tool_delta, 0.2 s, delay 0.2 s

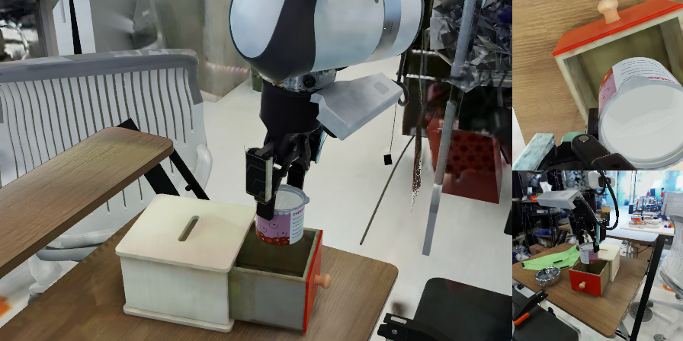R 31 403 648, -8 100 4, -57 -1 -82, 66. Camera 571, 0 48 88, 100 0 0

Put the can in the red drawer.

R500502529501500500461
